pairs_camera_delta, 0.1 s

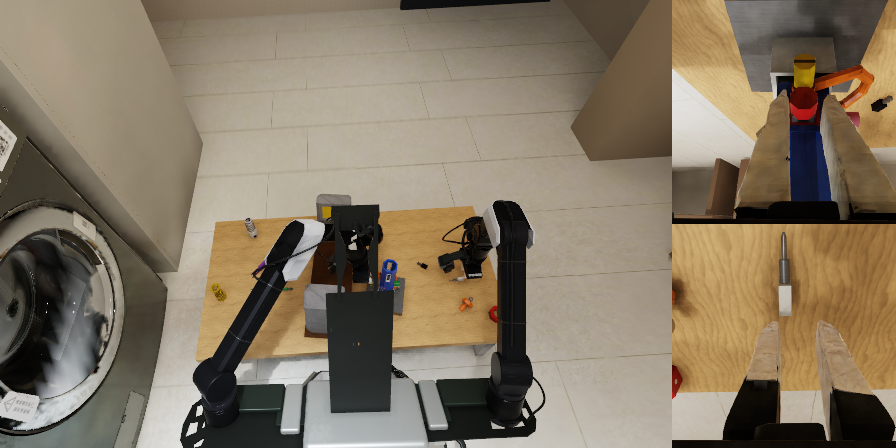R 425 159 1248, 2 54 84, -7 -84 54, 21. L 101 163 1168, 32 58 75, 19 -81 55, 21. Camera 1439, -3 -56 -83

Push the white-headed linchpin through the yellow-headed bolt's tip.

R: position x=-1 y=+18 z=+16 rotation rx=-0.9 ry=-0.2 rz=+0.3 grip=-1 | L: position x=+0 y=+0 z=+0 rotation rx=-0.1 ry=+0.0 rz=+0.0 grip=-1
